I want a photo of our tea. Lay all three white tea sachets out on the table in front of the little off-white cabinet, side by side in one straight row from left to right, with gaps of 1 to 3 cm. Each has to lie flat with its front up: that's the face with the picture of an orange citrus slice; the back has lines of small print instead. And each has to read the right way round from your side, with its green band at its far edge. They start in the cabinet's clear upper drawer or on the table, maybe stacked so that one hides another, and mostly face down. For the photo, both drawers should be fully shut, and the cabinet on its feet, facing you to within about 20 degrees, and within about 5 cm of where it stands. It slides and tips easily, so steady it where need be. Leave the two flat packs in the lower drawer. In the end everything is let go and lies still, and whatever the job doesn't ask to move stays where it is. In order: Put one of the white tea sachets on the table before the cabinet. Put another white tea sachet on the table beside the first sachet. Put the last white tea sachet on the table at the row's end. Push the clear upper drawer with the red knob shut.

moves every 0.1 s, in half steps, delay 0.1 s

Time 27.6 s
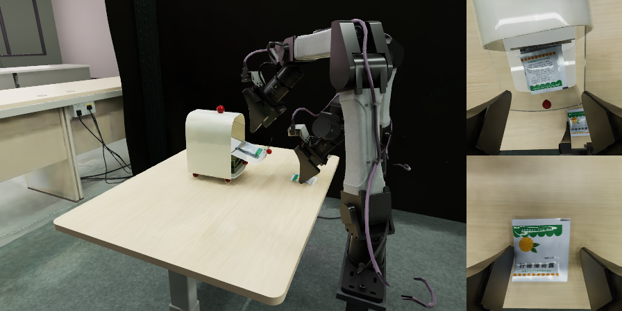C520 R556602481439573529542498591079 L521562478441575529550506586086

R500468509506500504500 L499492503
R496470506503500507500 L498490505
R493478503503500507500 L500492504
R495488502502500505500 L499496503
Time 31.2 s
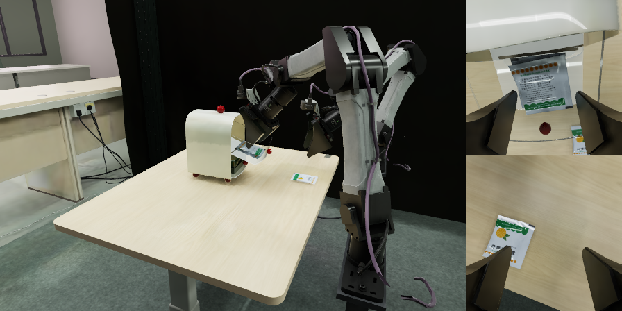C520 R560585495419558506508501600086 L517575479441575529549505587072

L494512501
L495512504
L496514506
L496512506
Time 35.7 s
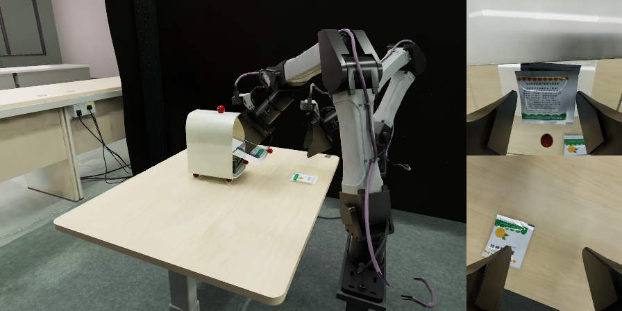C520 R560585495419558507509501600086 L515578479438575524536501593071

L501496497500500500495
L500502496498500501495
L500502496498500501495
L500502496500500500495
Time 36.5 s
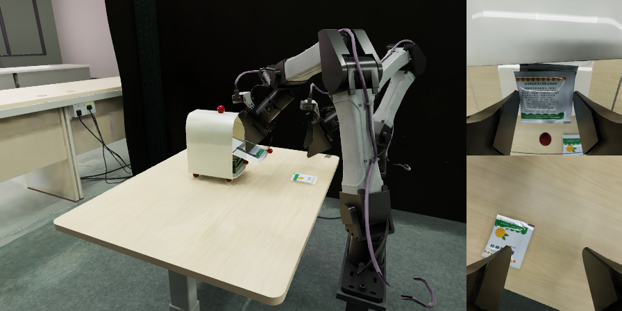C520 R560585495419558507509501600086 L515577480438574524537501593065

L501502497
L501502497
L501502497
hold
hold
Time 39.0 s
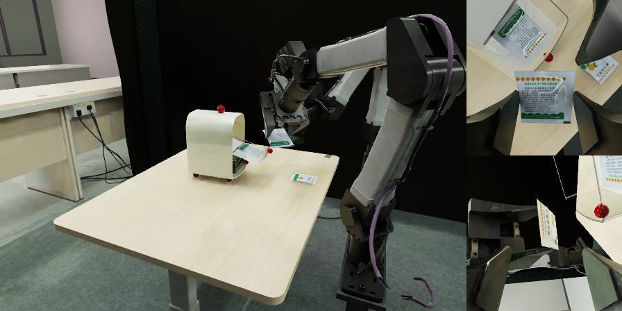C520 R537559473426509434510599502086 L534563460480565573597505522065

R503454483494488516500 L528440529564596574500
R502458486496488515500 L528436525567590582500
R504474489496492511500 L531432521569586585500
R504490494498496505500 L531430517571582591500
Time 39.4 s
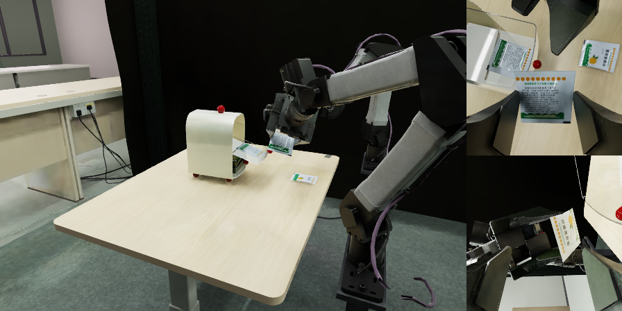C520 R537554471428503431504600500086 L538565458499545589593533485065

R503500497 L533426514573578595500
R500504500 L535428509573574599500
R500506500 L538426503573572601500
R499506503 L538426496575568604500
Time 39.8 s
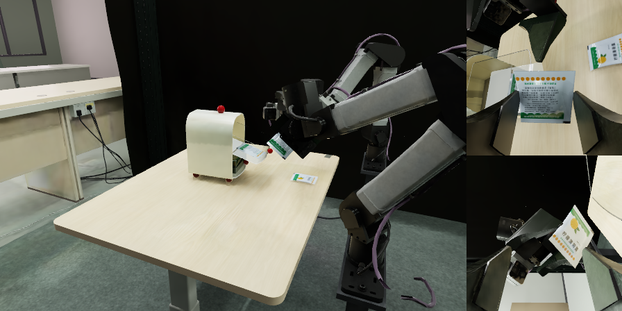C520 R537552470429500429502600499086 L540565458517525595566569470065

R499506503 L540428491578566605500
R499506503 L540438502569558596500
R499506503 L541446513562552586500
R499506503 L533446525549538566500
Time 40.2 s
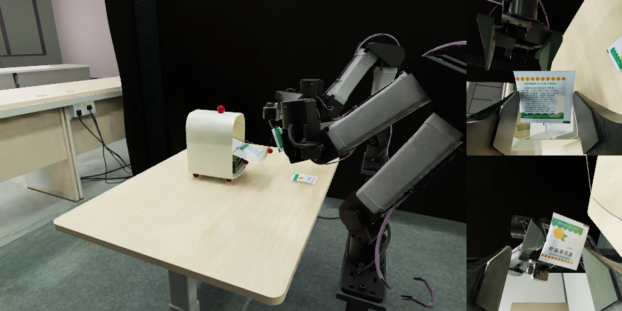C520 R537552470429500429502600499086 L543561458535509593526595481065

R499506503 L526452530539528548500
R499506503 L519458522527518532500
R499506503 L514462516521514521500
R499504503 L506464508516510517500
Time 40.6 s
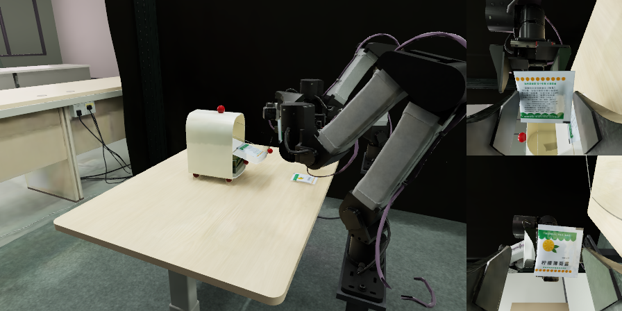C520 R537553470429501429502600499086 L546559461543505590506599492065

R500504500 L504468509515510513500
R500504500 L504472509512510512500
R500504500 L504472509511510510500
R500504500 L505476506510508507500
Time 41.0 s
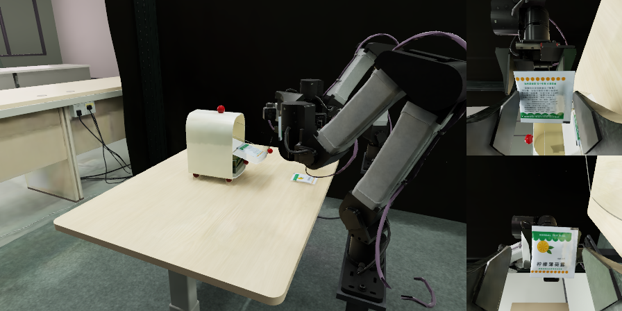C520 R537553470429501429502600499086 L546557462544503590503600495065

L503482503507506506500
R500504500 L503492501
hold
hold
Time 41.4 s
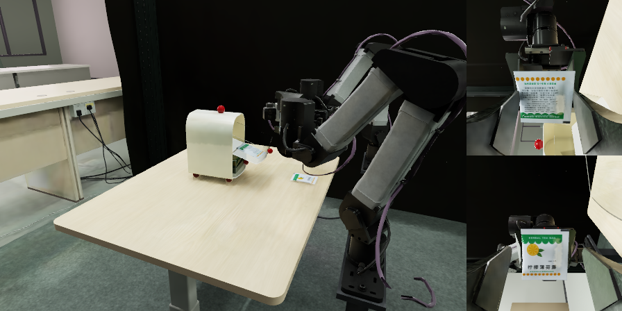C520 R537553470429501429502600499086 L546554462547501588499600499065

L498504501
L498504501
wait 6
R498498490499504503500
R494496481496510506500
R494494483496508506500
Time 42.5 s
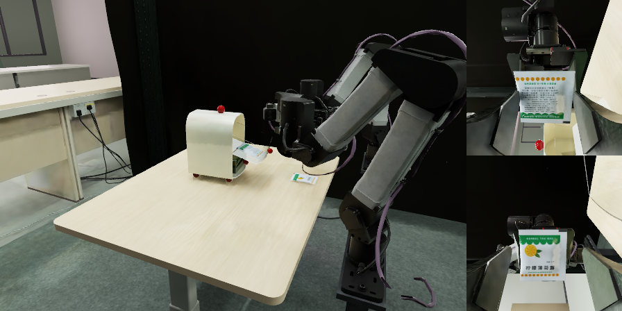C520 R537554470429501430503600499086 L546554462547501588499600499065

R493486484495508509500
R491476489496506511500
R491474484497504512500
R491474484497504512500
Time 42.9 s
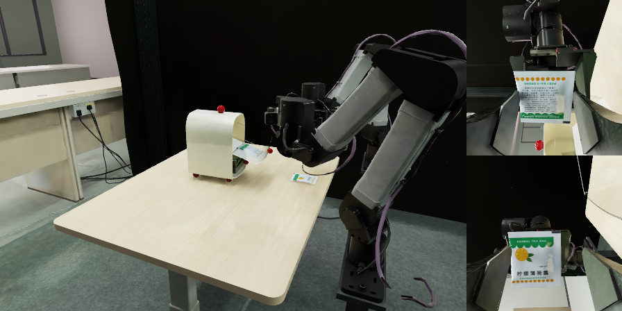C520 R537556466427503431505600499086 L547554462547501588499600499065

R491472484497504512500
R491468484497502512500
R490464487498502514500
R491464491496502515492
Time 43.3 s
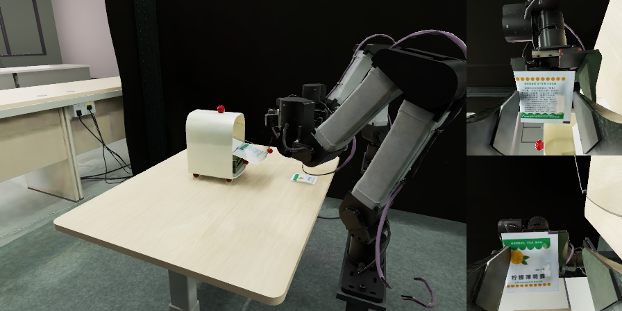C520 R537557464427504432506600499086 L546554462547501588499600499065

R491464491495500513492
R493464490497498512490
R493470490499498512495
R493470490499498512500
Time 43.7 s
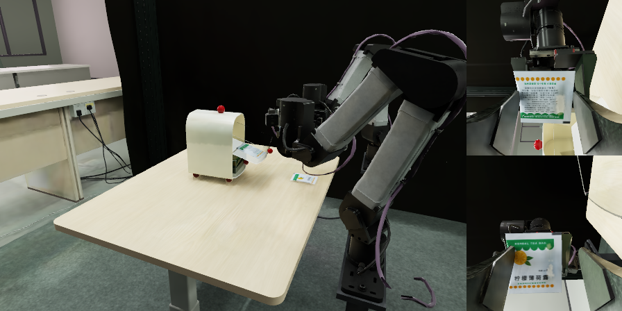C520 R537556464426502433505600498075 L546554463547502588500600498065

R493470490499498512500
R494470492499498512500
R497474493498498510500
R500480496500498509484
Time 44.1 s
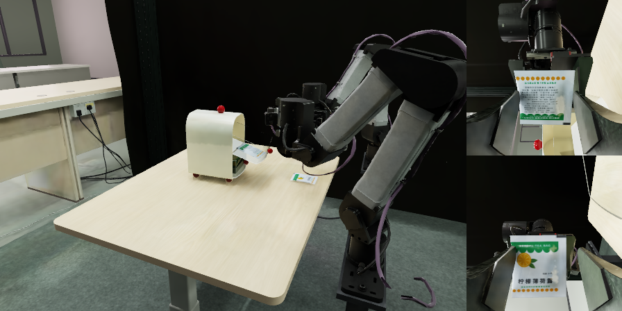C520 R536555463426501433503600498074 L546554463547502588499600498065

R501486497499498507484
R501494502500500504490
R499496503499500503494
R499496503499500503494
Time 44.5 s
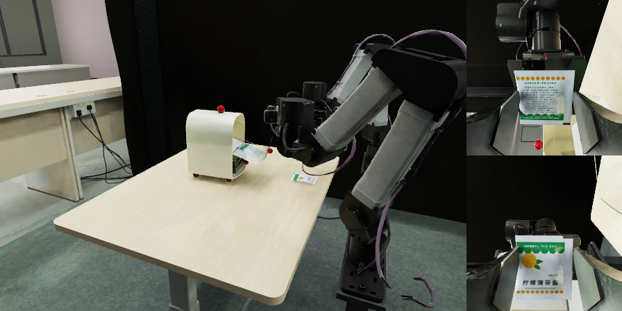C520 R536553462426499432501600498064 L546554463547502588499600499065

R499496503499500503494
R500496504499500503504
R500496504
R500498504
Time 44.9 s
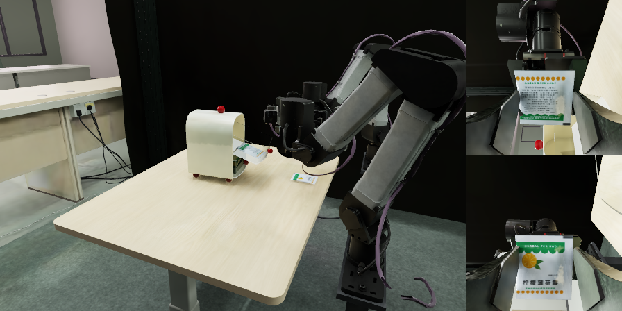C520 R536553462426499432500600497064 L546554463547502588499600499065

R501498502
hold
L499502498499500498522
L499502498499500498522
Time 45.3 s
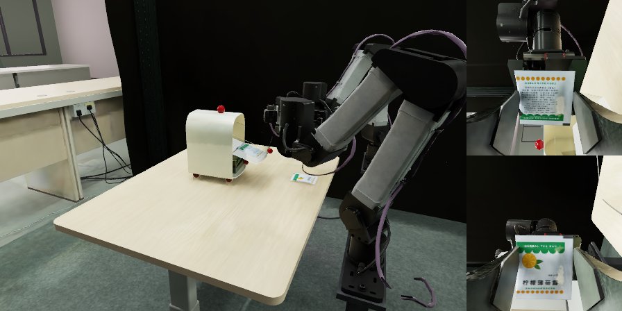C520 R536552462426498432499600497064 L546554463547501588499600499068

L499502487499500498515
R503508501 L496500476
R505516515506504489500 L489502446495496494500
R508524532508508483500 L484500420493492490500
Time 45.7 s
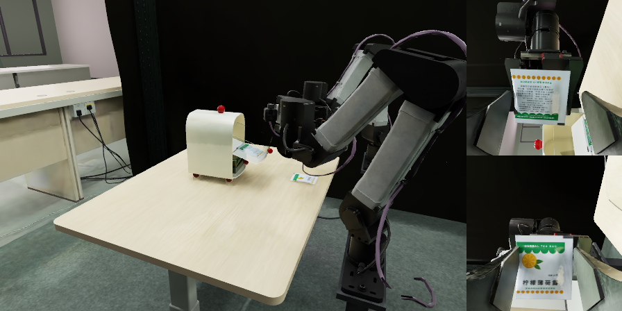C520 R536551462427496432497600497064 L546554461547501588499600499086

R509544529520518471500 L473508416481478467500
R514560522532526459500 L467524427468470442500
R517584508550530449500 L458540440459458418500
R514604502562536442500 L448552447452448401500
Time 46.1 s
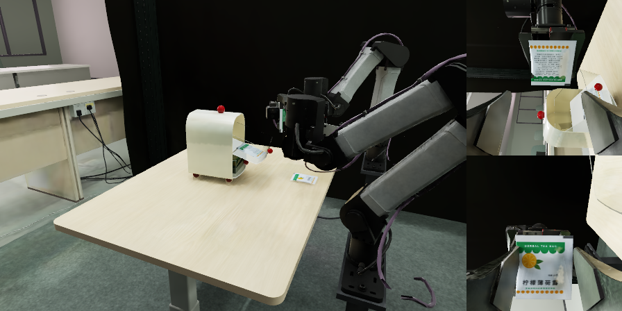C520 R537553465423507437506600503064 L541551449534501594508600496086

R510614502578536439500 L438556449452438392500
R510618513590536442500 L428552447456430391500
R516622526605532446500 L425550444460424391500
R524630533617528448500 L425550439463420392500
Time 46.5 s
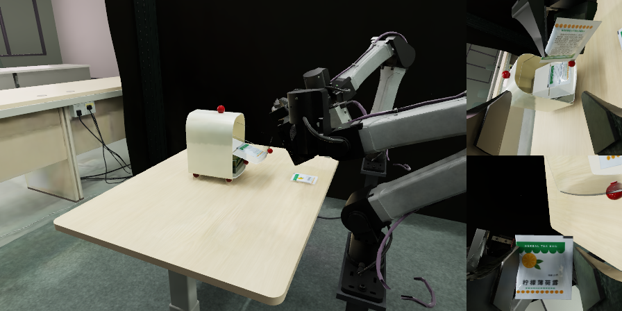C520 R537561459422540453528591530064 L533555441510509599553584487086

R529642540627520450500 L428546436469416396500
R537640549633514454500 L430540432473414400500
R541626558635506464500 L431542430477410403500
R541606563636500470500 L431542428479406404500
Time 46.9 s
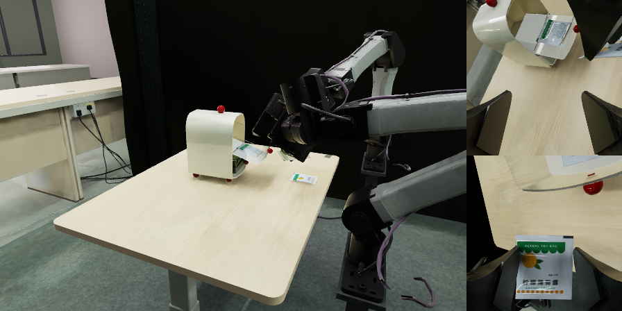C520 R537577455430569485544560567064 L523559433480525595587550505086

R539594568621496477500 L430540426483404409500
R536586571608496482500 L433536425487400416500
R533576575580498488500 L446528432490414434500
R526566567558500492500 L460518444492428449500
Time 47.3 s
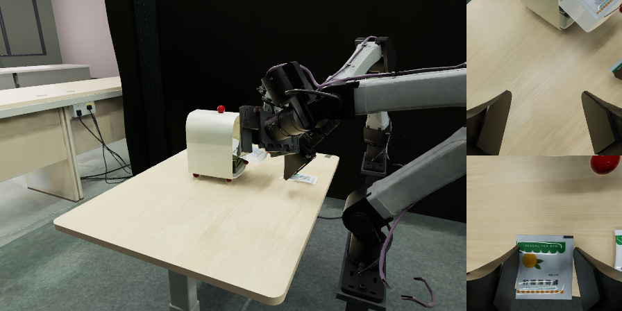C520 R539592455436575516545519587064 L514564425458548577590512542086

R519548557541500495500 L475510459494452468500
R521548552532502494500 L485498472497470484500
R521546547530502493500 L491494480499482494500
R521544543526502495500 L493492484499488498500
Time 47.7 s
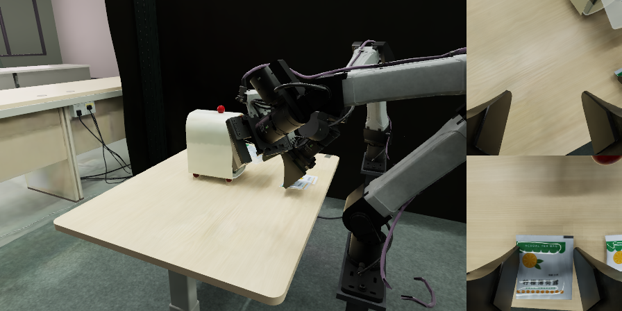C520 R540598458437574524545510589064 L511567421452558566580498560086

R521534541524500496500 L492490486500492500500
R521530541524500496500 L492490488500492500500
R520524539524500496500 L494488492
R520522539524502496500 L497488497
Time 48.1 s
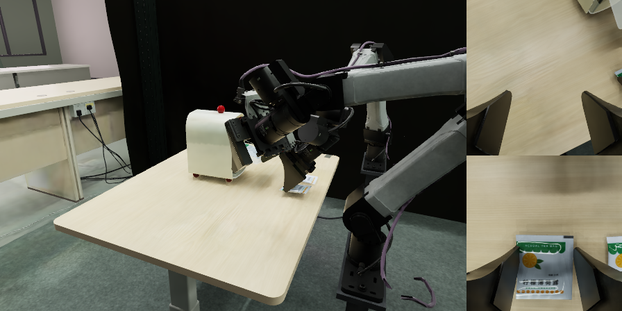C520 R540600458437573524545509589064 L511567419450559564577497563086

R521522541525502493500 L499494498
R522522540525502493500
R523520538524500494500
R520514530519500494500
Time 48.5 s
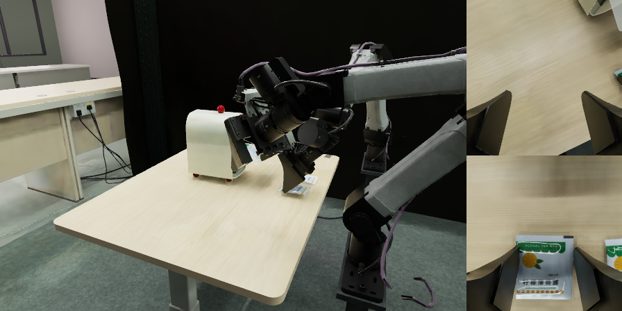C520 R540601460436572527545506589064 L510567419449559563577497564086

R516506521513500494500
R508502512507500497500
R504500505
R503502503
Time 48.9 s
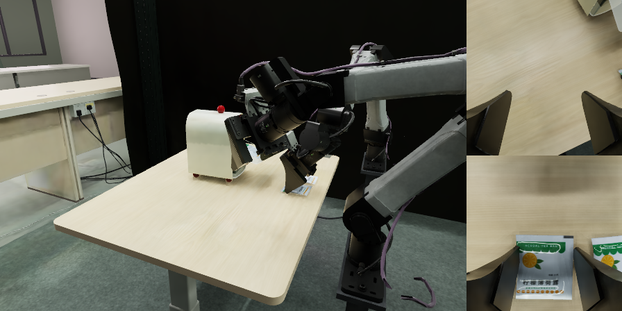C520 R541602463437571532545500589064 L510566419449558563577498564086

hold
hold
hold
R503502501499500498514
R503500501499500498514
